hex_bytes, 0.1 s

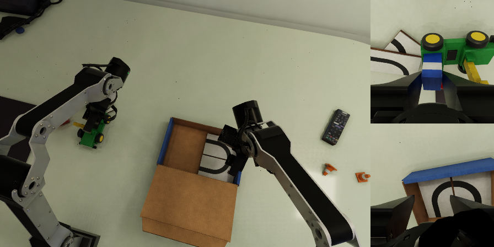R 151 684 179, -1 98 22, -46 19 -87, 56. L -290 685 297, -47 87 13, -29 -1 -96, 26. Camera 771, -1 94 35, 100 1 0

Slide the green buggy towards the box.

8597EE7E68497E18655E18398A37F07CE7FD7C7E51
